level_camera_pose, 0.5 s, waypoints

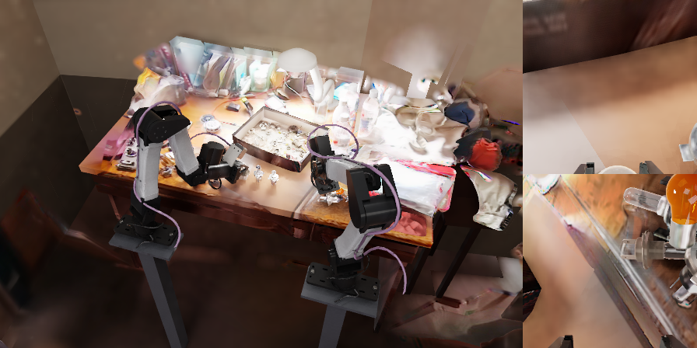R 205 926 957, 15 78 60, 24 56 -79, 31. L -67 992 1094, 67 43 61, 68 -1 -74, 16. Camera 1038, 0 68 73, 100 0 0
R551732489515578560524556421031 L483748523567543561568499426016

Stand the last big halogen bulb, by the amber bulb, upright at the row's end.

R558735484519591538486540410031 L483748523567543561568499426009
